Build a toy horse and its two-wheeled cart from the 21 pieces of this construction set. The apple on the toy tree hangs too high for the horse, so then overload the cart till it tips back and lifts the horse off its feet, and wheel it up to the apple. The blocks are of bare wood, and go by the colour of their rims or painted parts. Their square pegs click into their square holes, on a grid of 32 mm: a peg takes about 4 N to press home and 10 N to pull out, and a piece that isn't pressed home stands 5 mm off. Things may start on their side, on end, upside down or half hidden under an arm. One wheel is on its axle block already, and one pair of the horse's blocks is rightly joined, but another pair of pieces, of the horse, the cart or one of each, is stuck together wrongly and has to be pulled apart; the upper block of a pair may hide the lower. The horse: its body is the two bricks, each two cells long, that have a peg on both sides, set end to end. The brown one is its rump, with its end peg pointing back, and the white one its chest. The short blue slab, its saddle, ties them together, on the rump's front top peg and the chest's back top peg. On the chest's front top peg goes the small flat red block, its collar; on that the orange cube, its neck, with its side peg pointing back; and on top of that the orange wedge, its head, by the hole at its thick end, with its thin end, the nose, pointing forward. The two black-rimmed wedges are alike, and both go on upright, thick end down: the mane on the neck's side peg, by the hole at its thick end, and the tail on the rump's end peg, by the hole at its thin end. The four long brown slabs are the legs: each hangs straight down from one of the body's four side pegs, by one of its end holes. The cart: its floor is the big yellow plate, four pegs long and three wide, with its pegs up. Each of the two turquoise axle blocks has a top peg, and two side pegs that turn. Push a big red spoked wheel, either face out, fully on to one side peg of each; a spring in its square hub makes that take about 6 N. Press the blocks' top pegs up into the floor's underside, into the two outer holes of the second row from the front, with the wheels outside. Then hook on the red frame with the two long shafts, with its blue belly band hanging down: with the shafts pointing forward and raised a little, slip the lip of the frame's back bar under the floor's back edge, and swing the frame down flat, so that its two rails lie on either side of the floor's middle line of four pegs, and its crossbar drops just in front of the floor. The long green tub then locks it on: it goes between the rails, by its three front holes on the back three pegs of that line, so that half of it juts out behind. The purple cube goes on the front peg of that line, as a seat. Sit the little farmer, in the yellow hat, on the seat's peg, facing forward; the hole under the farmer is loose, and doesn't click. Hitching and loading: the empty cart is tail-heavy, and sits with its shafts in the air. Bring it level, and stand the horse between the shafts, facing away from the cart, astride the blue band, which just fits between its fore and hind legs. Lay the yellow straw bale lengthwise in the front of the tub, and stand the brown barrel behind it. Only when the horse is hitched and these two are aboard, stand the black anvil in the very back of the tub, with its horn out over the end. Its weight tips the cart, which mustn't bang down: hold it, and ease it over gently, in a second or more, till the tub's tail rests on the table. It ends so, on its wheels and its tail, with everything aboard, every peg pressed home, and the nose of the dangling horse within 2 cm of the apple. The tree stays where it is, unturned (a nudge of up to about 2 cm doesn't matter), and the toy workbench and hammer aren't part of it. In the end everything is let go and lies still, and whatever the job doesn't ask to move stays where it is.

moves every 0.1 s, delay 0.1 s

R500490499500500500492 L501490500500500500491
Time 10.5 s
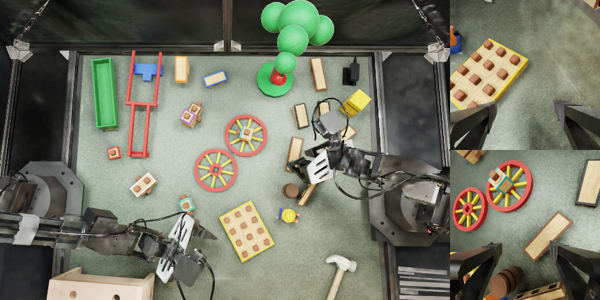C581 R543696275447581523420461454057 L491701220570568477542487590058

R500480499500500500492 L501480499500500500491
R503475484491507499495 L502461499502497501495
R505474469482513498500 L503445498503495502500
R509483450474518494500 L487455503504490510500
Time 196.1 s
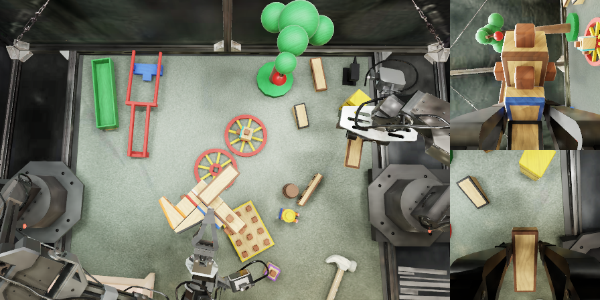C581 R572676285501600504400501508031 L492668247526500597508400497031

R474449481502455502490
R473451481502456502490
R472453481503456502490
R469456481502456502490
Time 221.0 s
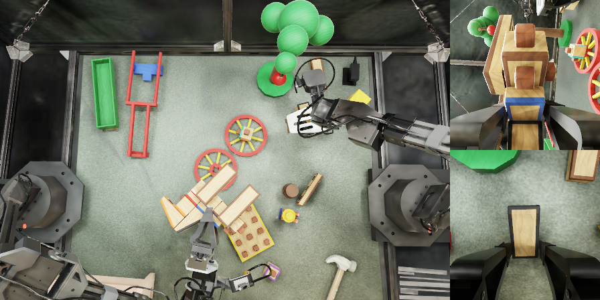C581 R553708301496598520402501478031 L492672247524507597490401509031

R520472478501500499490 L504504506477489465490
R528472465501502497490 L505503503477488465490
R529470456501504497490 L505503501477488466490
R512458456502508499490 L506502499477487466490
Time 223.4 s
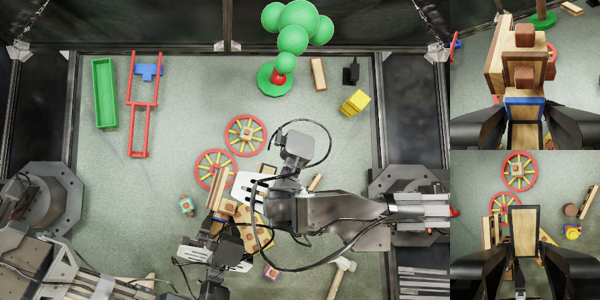C581 R515657255488597519406483530031 L497681244514553584406481527031

hold
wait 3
R493499495
R486499491501501500490
R479495488
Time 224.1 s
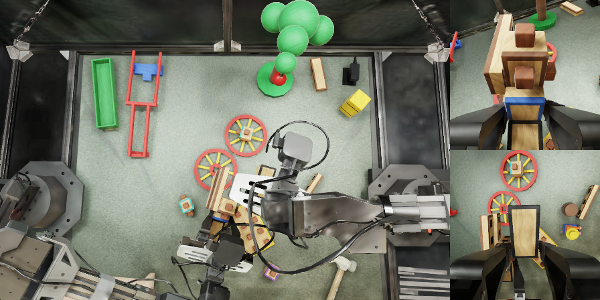C581 R514659254490597520406484530031 L497681244514553584406481527031

R477494487501501502490
R477492489501501503490
R479492489
R483493492
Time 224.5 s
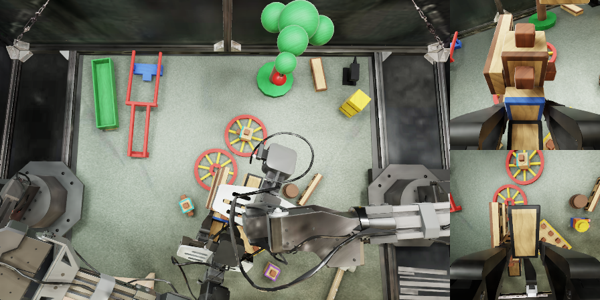C581 R507658250489597521406483531031 L497681244514553584406481527031

R486493494500501502490
R487492495
R489492496
R490492495
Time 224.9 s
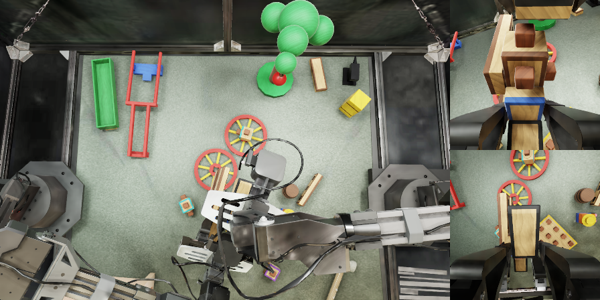C581 R503658248490597521407483531031 L497681244514553584406481527031

R490492495500501503490
R492495497
R494498498
R495497499
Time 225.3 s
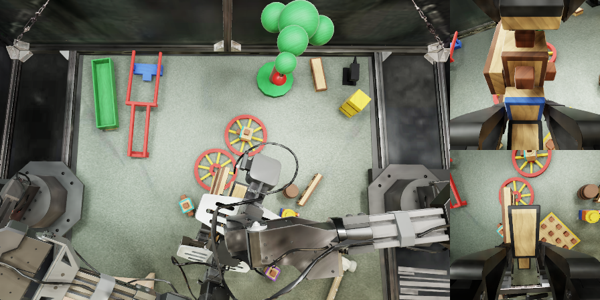C581 R501658247489597522407483532031 L497681244514553584406481527031

R497496500
R498496500
R498495500
R498495500
R498495500
R498495500
R498496500
R499496500
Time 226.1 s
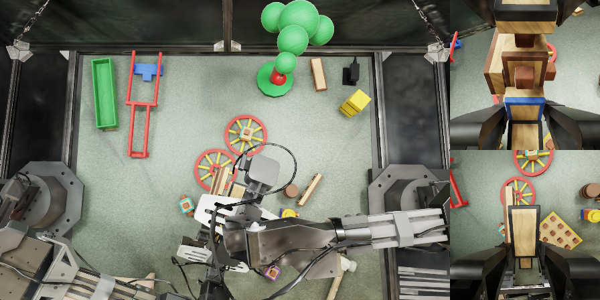C581 R501658247488597522407482532031 L497681244514553584406481527031

R499497500
R499497500
R500497500
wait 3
R501497500
R502495499500499500490
R502498499
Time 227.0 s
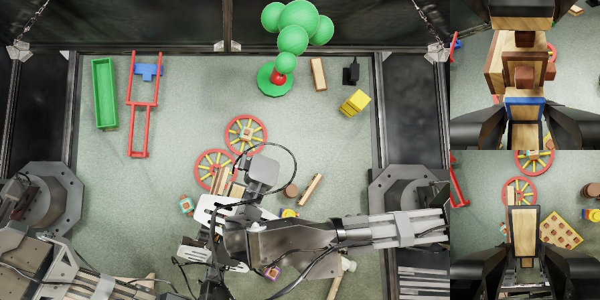C581 R500657247488597522407481532031 L497681244514553584406481527031

R501500499
R501503500
R500505500
R502504500
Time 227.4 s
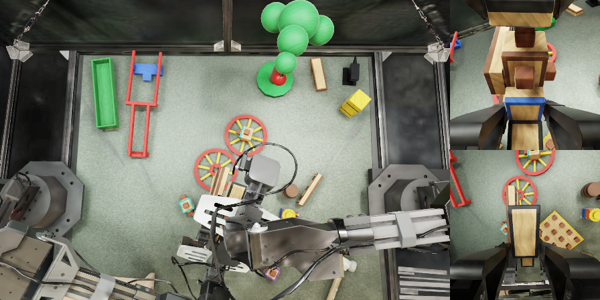C581 R500657246487597522407480532031 L497681244514553584406481527031

R502505500
R503505500
R503505500
R503504500
R503505500
R502503500
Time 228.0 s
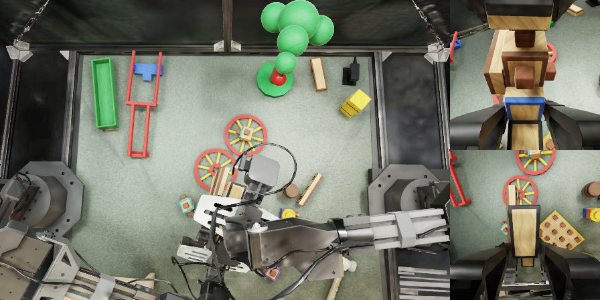C581 R500658247487597522407480532031 L497681244514553584406481527031

R502502500
hold
hold
hold
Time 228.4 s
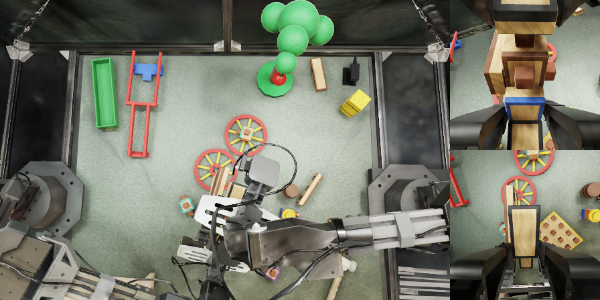C581 R501658246488597522407481532031 L497681244514553584406481527031

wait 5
R500497501
R500494501
R500494501
R498496500
R497498500
R496500500
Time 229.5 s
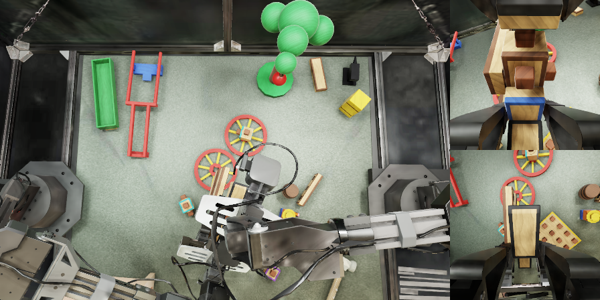C581 R501658247488597522407482531031 L497681244514553584406481527031

R496501500
R497501500
R498501500
R498501501
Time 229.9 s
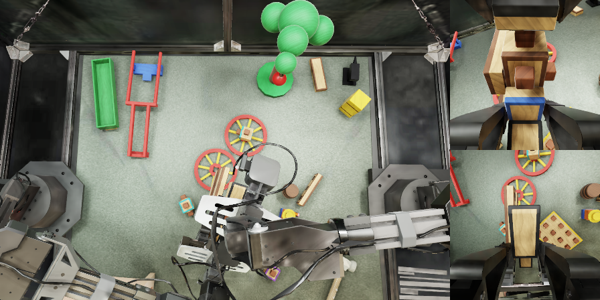C581 R501658246487597522407481531031 L497681244514553584406481527031

hold
R499502501
hold
hold
hold
R499502501
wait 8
R499500499
R499503500
R499504500
R499505500
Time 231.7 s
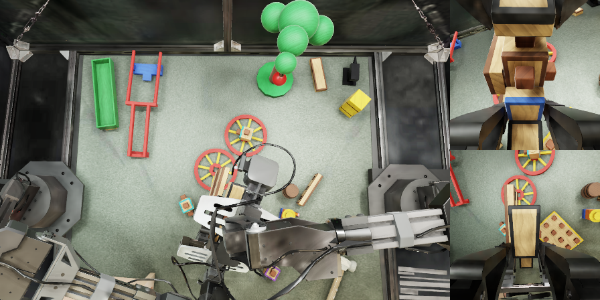C581 R500659246487597522407481531031 L497681244514553584406481527031

R500506500
R501507500
R502508500
R502508500
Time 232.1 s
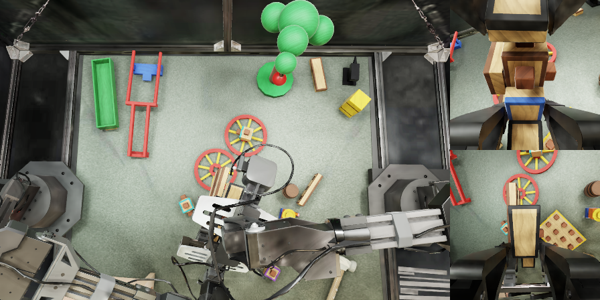C581 R499659246486597521407480531031 L497681244513553584406481527031

R502510501500499498490
R503512500500499497490
R502514500499500497490
R503514501500500496490 L501498501
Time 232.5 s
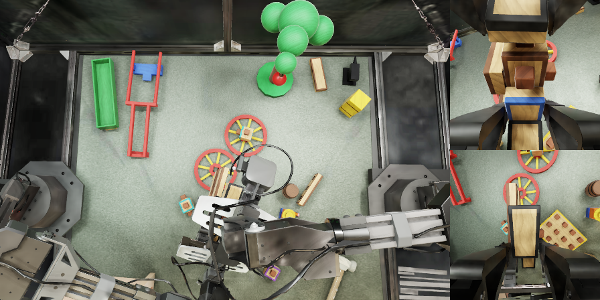C581 R499660246486597521407480531031 L497682244513554583406481527031

R503512501500500497490 L501499502
R500500500500500500490 L501497501
L501497501
L501498502
R500502500
R501499500
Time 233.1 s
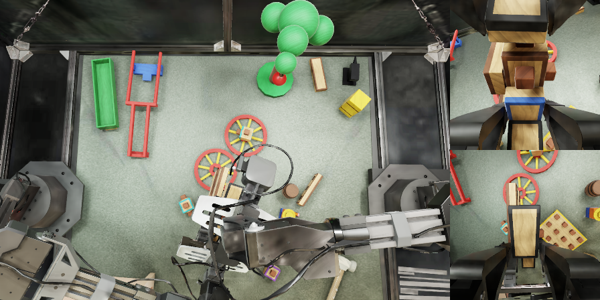C581 R499659246486597521407480531031 L497682244513554583406481527031

R501497500
R501497500
R500496500
R500495500
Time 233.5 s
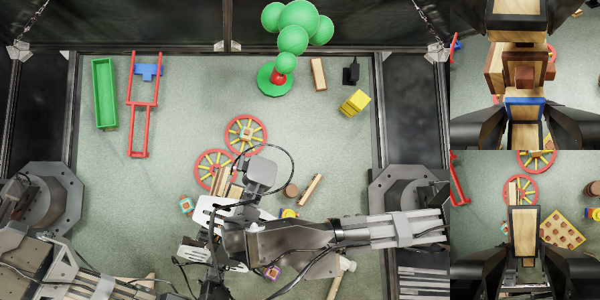C581 R499659246486597521407480532031 L498681245514552584406481528031

R500493500 L498502499
R501493500500499501490 L497502498
R501493500 L497502499
R501492500 L498502498
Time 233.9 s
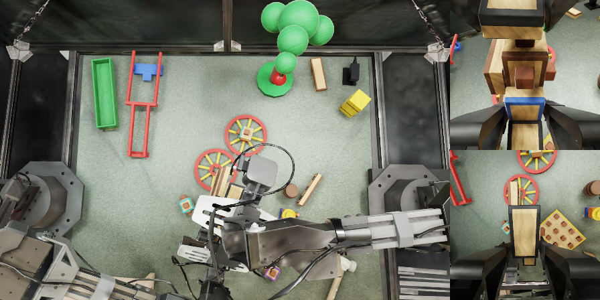C581 R499658246486597521407480532031 L498681245514552584406481528031

R501490500 L499501499
R502489501
R502491501
R501493501
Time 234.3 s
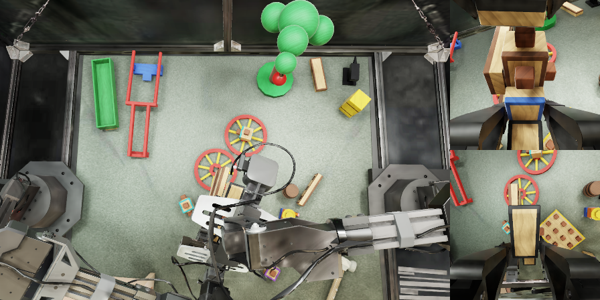C581 R499656246486597521407480532031 L497681245514553584406481527031

R501493500
R501493500
R501494500
R501495501
R501495500
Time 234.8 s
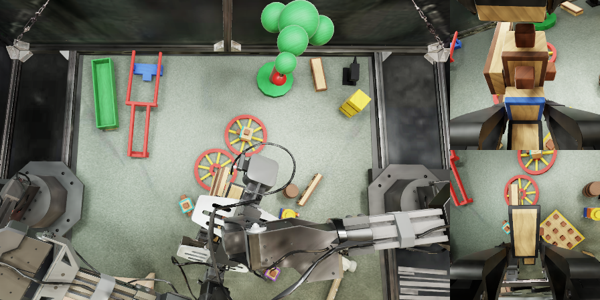C581 R499656246486597521407480531031 L497681244514553584406481527031

R501495500
R501497500
hold
hold
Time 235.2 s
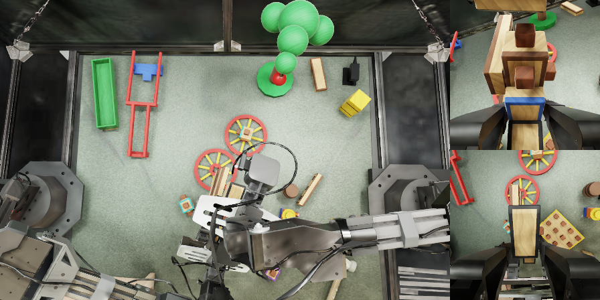C581 R500655246485597521407479531031 L497681244514553584406481527031

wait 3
R502502501
R504505501
R505508502500500498490
R503509503
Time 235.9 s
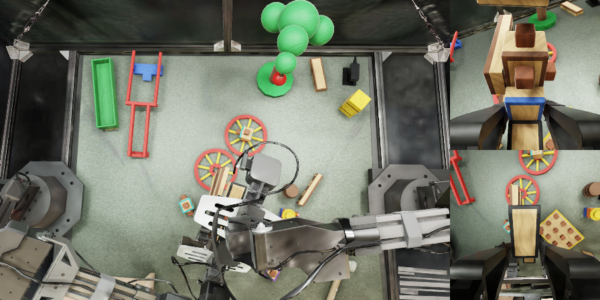C581 R500655246485597521407479531031 L497681244514553584406481527031

R502510502
R501510502
R500510501
R500509501
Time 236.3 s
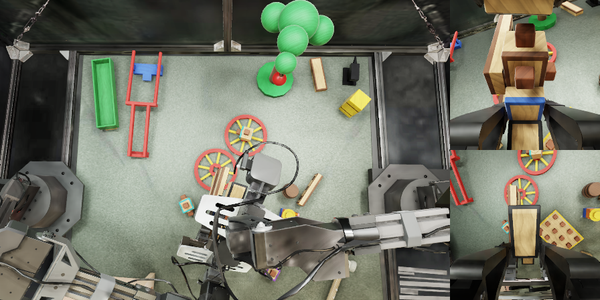C581 R500656246485597521407479531031 L497681244514553584406481527031

R501509502
R502508502
R501509502
R501507502
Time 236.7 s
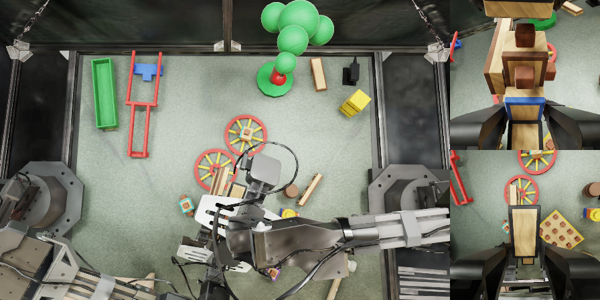C581 R500656246485597521407479531031 L497681244514553584406481527031

R501507502
R501506501
R500505500
R500504500
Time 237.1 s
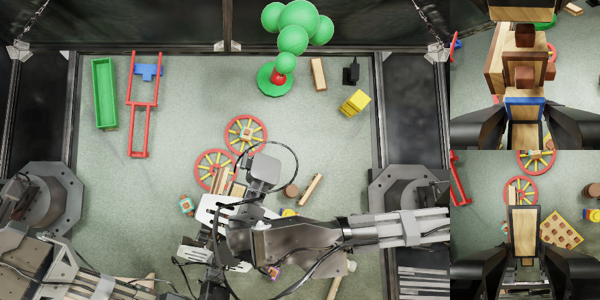C581 R501657247486597521407480531031 L497681244514553584406481527031

R500503500
R500502500
hold
hold
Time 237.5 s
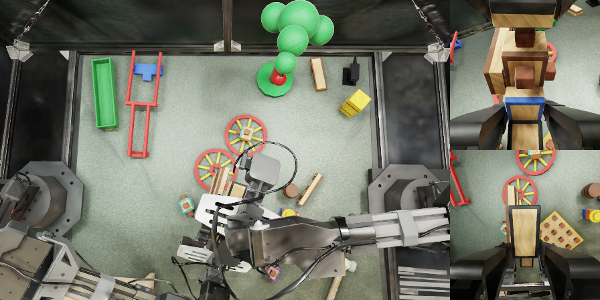C581 R501658247487597521407480531031 L497681244514553584406481527031

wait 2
R500502500
R499503499
R499505500
R499505500
R499505500
R499505501
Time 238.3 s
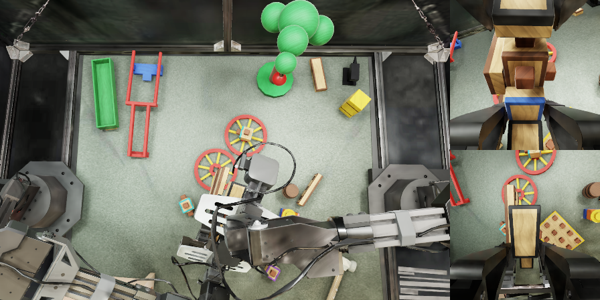C581 R500659247487597521407480531031 L497681244514553584406481527031

R499505500
R498505500
R499506501
R499506501500500500490
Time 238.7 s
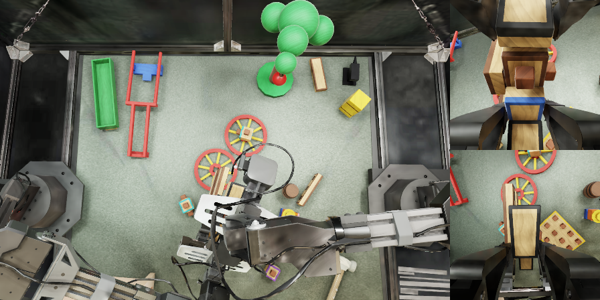C581 R500661247487597521407481531031 L497681244513553584406481527031

R499508500500500499490
R500510500
R499510500500500498490
R500508500
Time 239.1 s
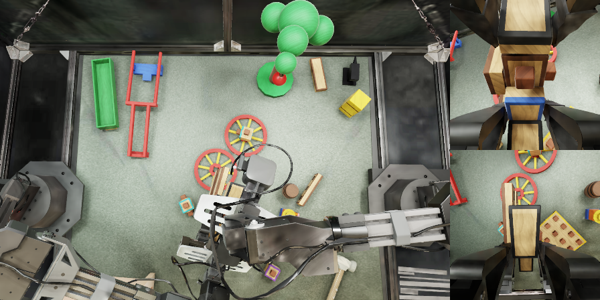C581 R500662247487597521407481531031 L497682244513554583406480527031

R499507500
R500507500
R500507500
R500507500
R500506500
R500506500
R500507500
R500507500500501498490
R499508500499502498490
R500508500497502499490
R499509500495501500490
R499508499496500501490
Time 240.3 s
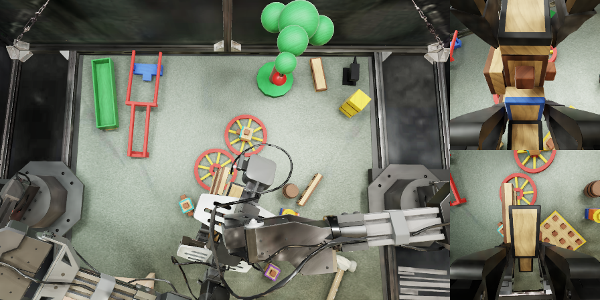C581 R500663247487597520407481532031 L497682244513554583406481527031

R499508499498498502490
R499508499502497502490
R499508498503498500490
R499507498
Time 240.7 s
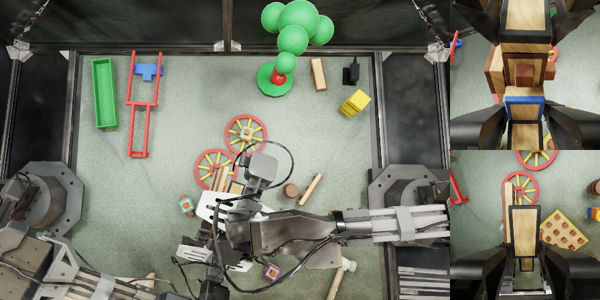C581 R500663247484597519407479531031 L497682245513553584406480527031

R499508498
R500509498
R500508498
R500508498
R500509499
R500509498
R500509499
R500506499
R500502499
R500500499501499500490
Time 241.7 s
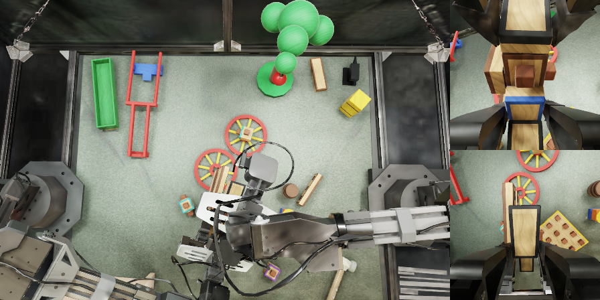C581 R500662247484597520407479531031 L497681245513553584406481527031

R500498499
R500499499
R500499498
R500498498
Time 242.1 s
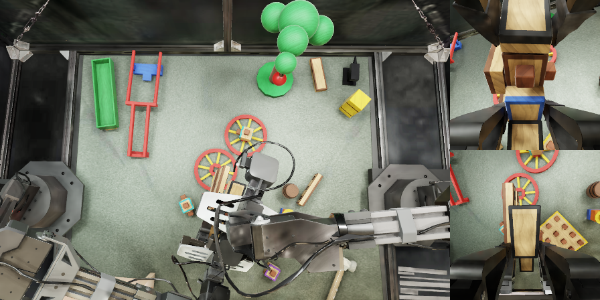C581 R500662247484597520407479531031 L497681245514552584406481527031

R500497498
R499495498
R499495498 L499502499
R499494498 L498502499
R498494498 L498502499
R498493498 L498503499
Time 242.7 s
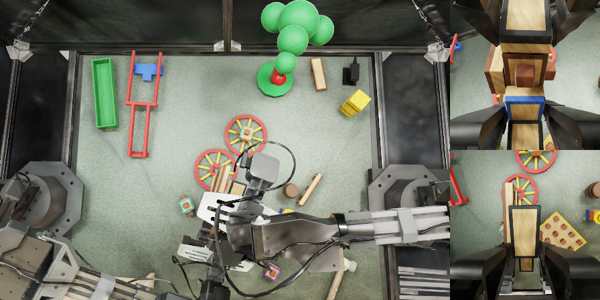C581 R501662247485597520407479531031 L498681245514552584406481528031

R499493498 L498502499
R499492499 L497503499
R499491499 L498503499
R499491499 L498503499
R498490498 L498503499
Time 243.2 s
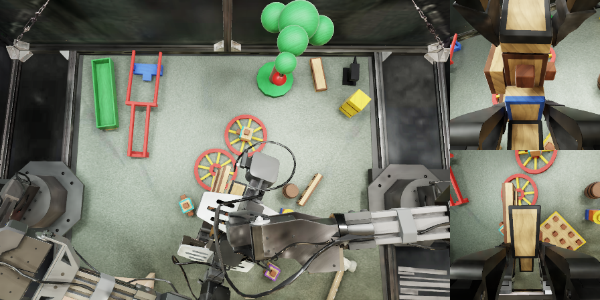C581 R501661247485597520407480531031 L498680245514552584406481528031

R499489499 L498503499
R499489499500499502490 L498503499
R499488498500499503490 L498503500
R499490499 L498504499
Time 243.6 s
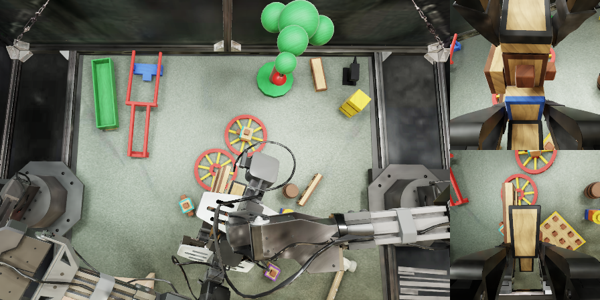C581 R500661247485597520407480531031 L498680245514552584406482527031

R499489498 L498504500
R499489499 L498503500
R500490499 L499503500
R499489499 L499503500
R499490499 L499503500
R500490499 L499503499
R500492499 L499504500
R500493499 L499505499
R499495499 L498506500
R499495499 L499506499
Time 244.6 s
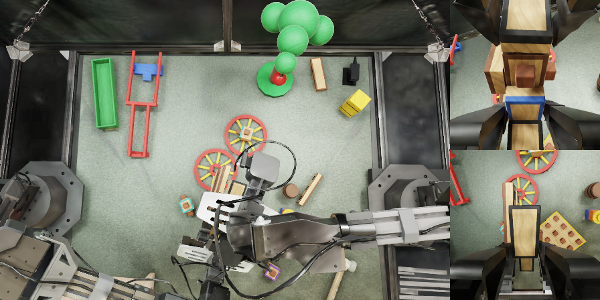C581 R500660247485597520407479531031 L498679245515552584406482527031

R499494499 L499506499
R500498499500499500490 L499506499
R502502499 L498507499
R502504499500499498490 L498507499
R502505499500499498519 L498507499
R502504499500499499519 L498508499
R502504499500500498516 L499508499
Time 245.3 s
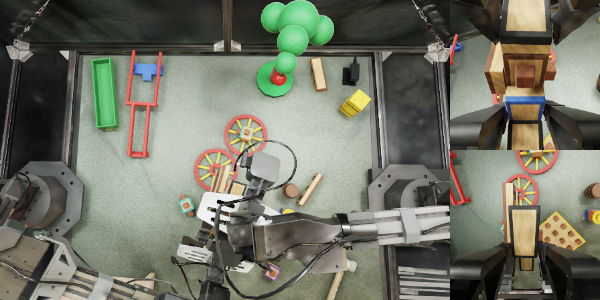C581 R501657247483596520407477530047 L497680244513554583405482527031

R500513499500500497500 L501504501
R500517499500500496500 L502503502
R499518499500500496500 L501501501
R500517499500500496500
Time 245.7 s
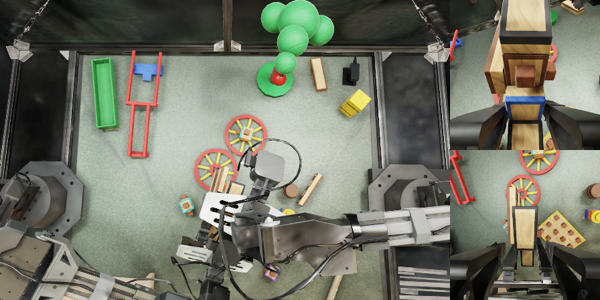C581 R501657247482596520407477530048 L497681245513554583406481527031

R500514500500500497500
R501510500
R501506500
R501504500
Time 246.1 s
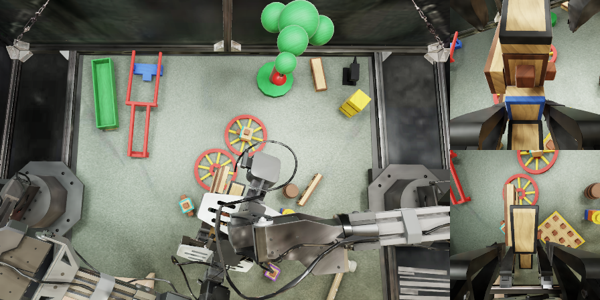C581 R501660247485597520407479529048 L497681245513553584406481527031

hold
hold
hold
hold
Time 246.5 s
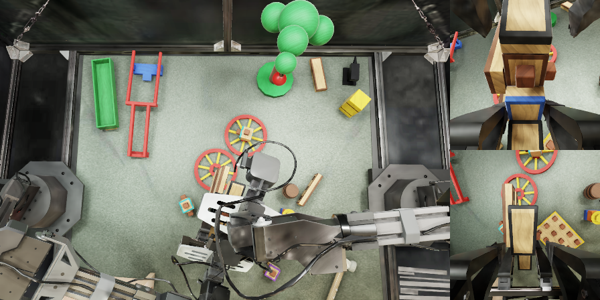C581 R501660247485597520407480529048 L497681245513553584406481527031

R501491500
R501482499
R505464502502499503489
R509451503504497505489
R518438517510494512494
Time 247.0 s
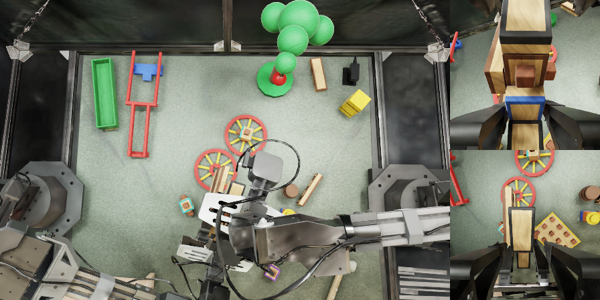C581 R503654248486597522406480528039 L497681245513553584406481527031

R526433529515491517500
R531438543522487522500
R531446552528486523500
R527454554532484523500
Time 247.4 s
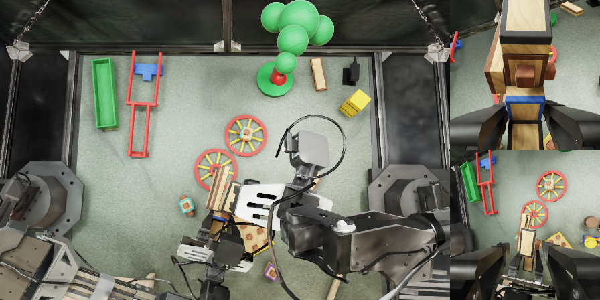C581 R513633260460583540411454507038 L497681245513553584406481527031

R524460554534483521500
R519466546536482518500
R515471540537481516500
R511478527538479512500
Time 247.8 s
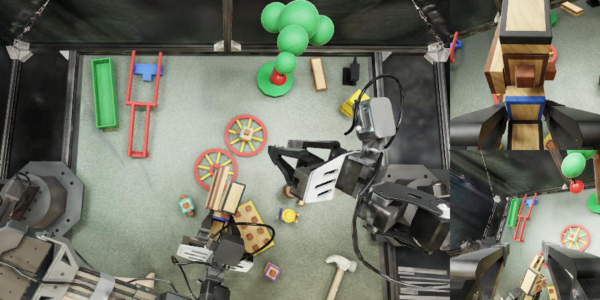C581 R521621273436554555425441471038 L497681245513553584406481527031

R509483519538479509500
R505491506538477505500
R503498498538476502500
R501510489536475498500
